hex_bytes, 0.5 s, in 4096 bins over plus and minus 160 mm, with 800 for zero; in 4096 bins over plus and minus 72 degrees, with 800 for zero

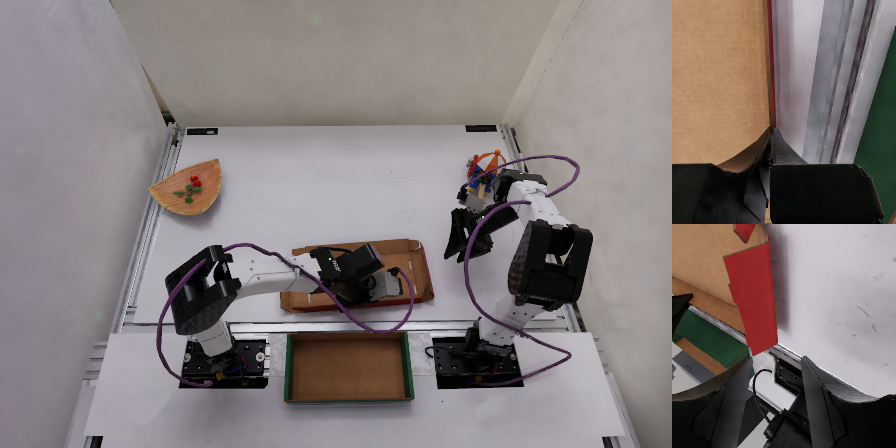R 287 853 414, -56 83 -5, 83 56 3, 45. L 35 914 307, 42 91 2, 8 -1 -100, 2. Camera 937, -1 86 51, 100 1 0

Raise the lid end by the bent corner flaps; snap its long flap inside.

9C070B8316A27968AF4997FD7FB7FD8037FE806FFF
